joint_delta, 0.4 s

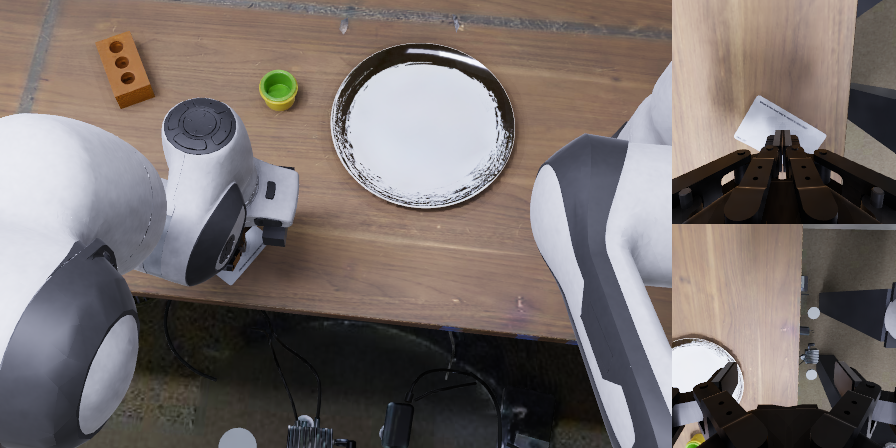R joints 0 -41 1 -153 1 112 46, 332 -240 310, 0 1 -100, -100 0 0, 85. L joints -4 5 -8 -159 1 163 33, 369 167 41, -2 0 -100, -100 2 2, 1. Camera 13 0 1109, 35 3 -94, 10 -100 0

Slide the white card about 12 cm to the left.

L497515505506515515485499
